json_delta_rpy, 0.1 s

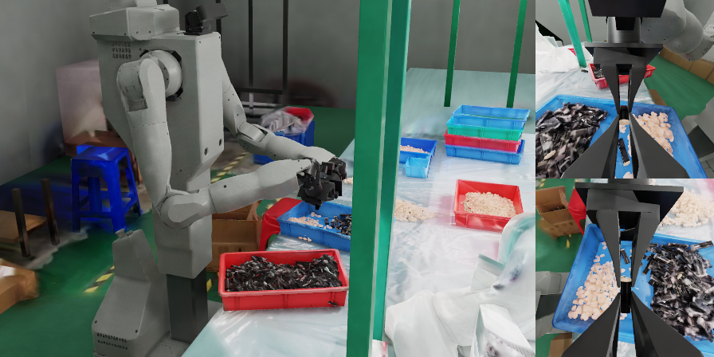R 508 63 123, 2 62 -78, 100 -4 0, 14. L 510 94 127, -6 -98 -20, -100 6 1, 14. Camera 967 -1716 882, -32 88 -34, 94 34 0

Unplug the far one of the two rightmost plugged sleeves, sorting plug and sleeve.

{"right": {"position": {"x": 0.1, "y": 0.8, "z": 0.1}, "rotation": {"roll": 0.2, "pitch": 0.1, "yaw": 0.3}, "grip": 0.09}, "left": {"position": {"x": -0.1, "y": 0.0, "z": 0.6}, "grip": 0.09}}
